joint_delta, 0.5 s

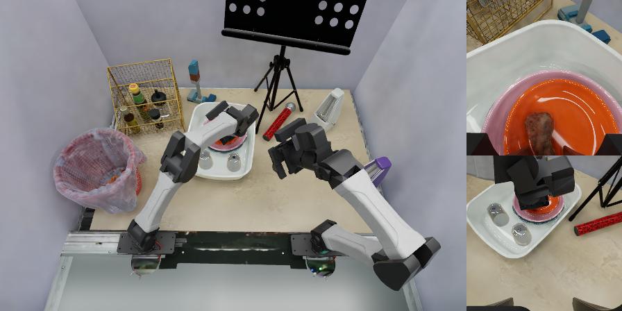R joints 33 58 64 -51 -2 -2, 215 -163 223, 57 41 -71, 59 -81 0, 74. L joints -41 141 122 -63 -43 -85, 439 41 39, 53 45 -72, 71 -70 8, 43. Camera -169 -5 954, 49 1 -87, 1 -100 0

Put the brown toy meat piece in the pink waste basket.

R500500500500500500501 L513495492518521519500
